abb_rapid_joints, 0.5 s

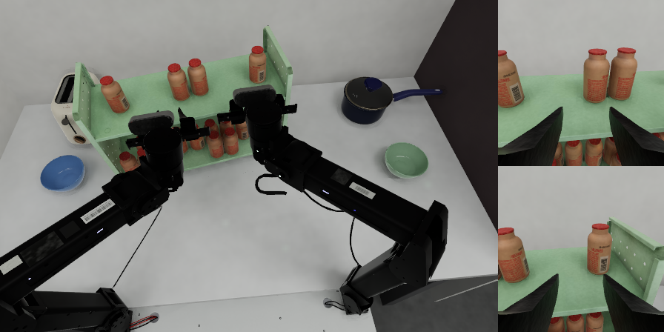R joints 44 84 78 2 40 3, 408 -75 345, 99 7 -10, 7 -100 -2, 44. L joints -46 75 67 1 -51 -7, 366 114 337, 99 7 -12, 7 -100 2, 44. Camera -118 -33 843, 54 -3 -84, -9 -100 -2
T_ROB_R: MoveAbsJ [44.2,83.7,77.9,2.3,40.5,2.7], vmax, fine, tool0;
T_ROB_R: g_MoveTo 44.2;
T_ROB_L: MoveAbsJ [-46.5,75.5,67.0,0.6,-50.5,-7.5], vmax, fine, tool0;
T_ROB_L: g_MoveTo 43.8;

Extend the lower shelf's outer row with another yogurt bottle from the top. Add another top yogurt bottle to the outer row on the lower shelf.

T_ROB_R: MoveAbsJ [38.2,100.5,102.7,-8.9,47.1,4.3], vmax, fine, tool0;
T_ROB_R: g_MoveTo 43.3;
T_ROB_L: MoveAbsJ [-36.9,87.0,83.5,-3.9,-36.0,-4.2], vmax, fine, tool0;
T_ROB_L: g_MoveTo 42.9;
